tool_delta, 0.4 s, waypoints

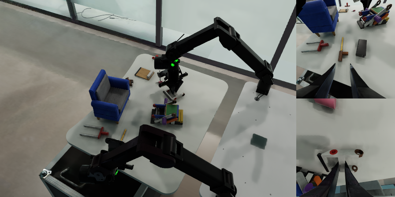R 130 1005 938, 10 98 -15, 86 -1 51, 14. L -134 975 561, 15 55 82, 96 11 -24, 35. Camera 1024, 0 75 66, 100 0 0

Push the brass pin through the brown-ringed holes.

R500500500500500500486 L492487511498503500501
